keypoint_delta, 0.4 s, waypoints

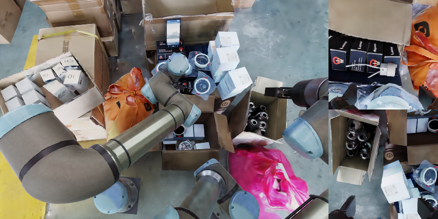R 402 542 296, 7 87 48, -100 3 9, 88. L 23 784 508, -9 91 40, -98 0 -21, 88. Camera 1268, 1 92 40, 100 -1 0

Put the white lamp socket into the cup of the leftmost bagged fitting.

L496565504499494516500493514
